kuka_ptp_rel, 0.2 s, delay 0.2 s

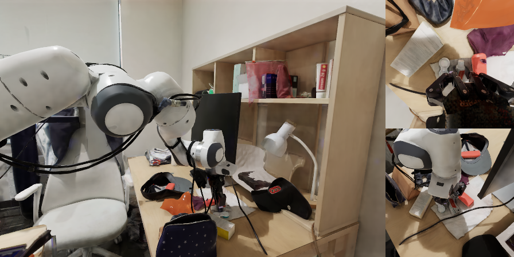R joints -16 61 29 -78 -41 136 50, 743 79 15, 11 -4 -99, 35 93 0, 32. Camera 226 -487 469, 55 83 -14, 84 -55 2

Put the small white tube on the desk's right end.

GRIP(28.8)
